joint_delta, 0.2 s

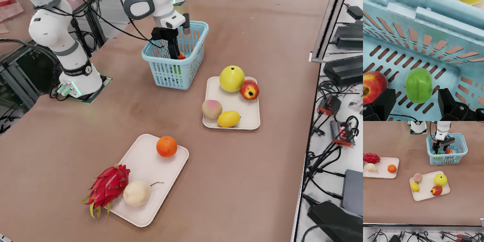R joints 26 0 0 -152 -7 159 9, 413 204 95, 14 3 -99, 40 -91 3, 67. Camera 860 -604 732, -34 56 -75, 91 40 -11

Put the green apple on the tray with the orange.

R499509500498493512506500
